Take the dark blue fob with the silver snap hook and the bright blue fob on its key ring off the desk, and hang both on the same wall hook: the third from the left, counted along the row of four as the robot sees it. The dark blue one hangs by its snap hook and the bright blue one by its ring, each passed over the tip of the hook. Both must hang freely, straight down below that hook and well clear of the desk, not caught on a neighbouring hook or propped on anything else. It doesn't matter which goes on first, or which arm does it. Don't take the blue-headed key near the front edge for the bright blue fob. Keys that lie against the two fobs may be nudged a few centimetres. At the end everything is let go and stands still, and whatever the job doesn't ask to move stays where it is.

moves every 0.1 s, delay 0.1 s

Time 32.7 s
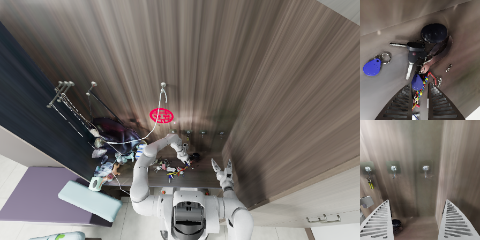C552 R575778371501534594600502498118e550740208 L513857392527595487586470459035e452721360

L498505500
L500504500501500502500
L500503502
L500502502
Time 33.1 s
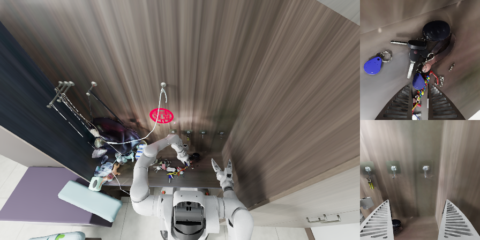C552 R575778371501534594600502498118e550740208 L512858391525596488587473458035e452722359

L500502502
L500503502
L500503501
L499502501
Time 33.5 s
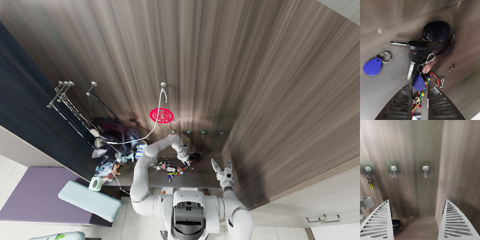C552 R575778371501534594600502498118e550740208 L513859391524596488587473458035e453722359

L499502501
L500503502
L500503502
L500502502
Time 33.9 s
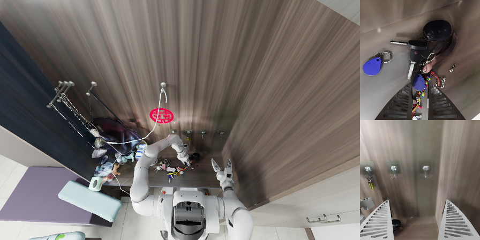C552 R575778371501534594600502498118e550740208 L513859391524596488587473458035e454722359

L499502501
L499503502
L500503502
L500502502
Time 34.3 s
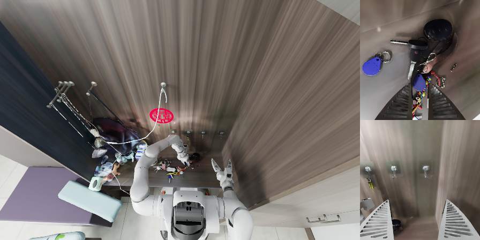C552 R575778371501534594600502498118e550740208 L512860391524596488587473458035e454722359

L500502502501499500494
L500502502501499500494
L500500500500500500488
L500500500500500500488
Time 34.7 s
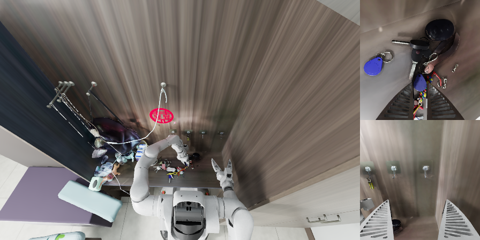C552 R575778371501534594600502498118e550740208 L512860392524596488587474458028e454723359

L500500500500500500488
L499500501500500500494
L499500501500500500494
L498500501500500500494
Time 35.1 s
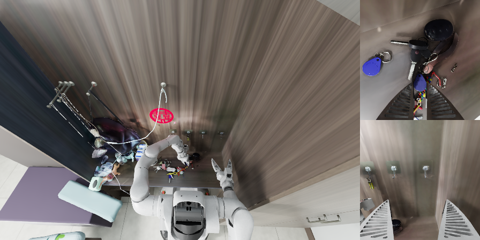C552 R575778371501534594600502498118e550740208 L512860391524596488587473458027e454723359

L498500500500500501504
L498495500
L498488499
L495486500501500501500
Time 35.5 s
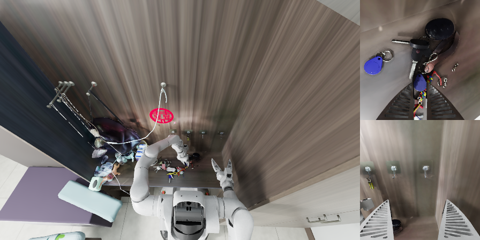C552 R575778371501534594600502498118e550740208 L512860391523597488587474458027e453722359

L491487501503500502500
L482493502506499507500
L474497503508498511500
L484498503506499507500
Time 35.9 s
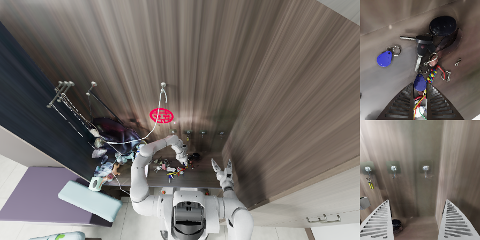C552 R575778371501534594600502498118e550740208 L505856390515599493589483457027e445720359

L485499502505499506500
L482499503506499508500
L482500502506499508500
L492499502503499504500
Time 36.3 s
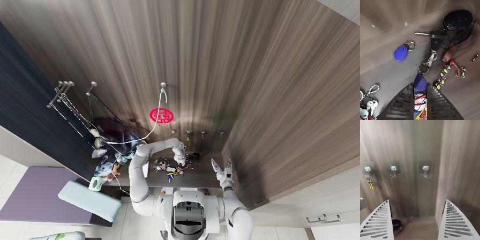C552 R575778371501534594600502498118e550740208 L498856391504600501590497457027e440720359

L494501501
L493503502501499501500
L491505502
L495504502e501494502
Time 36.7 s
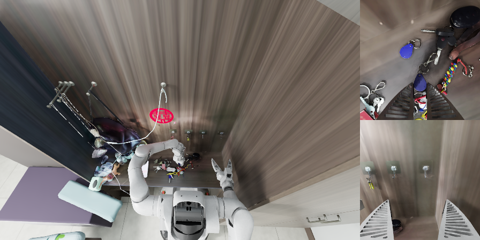C552 R575778371501534594600502498118e550740208 L494857391501600503590500457027e439720359

L496504500e503493502
L501499505
L501501504
L499503502
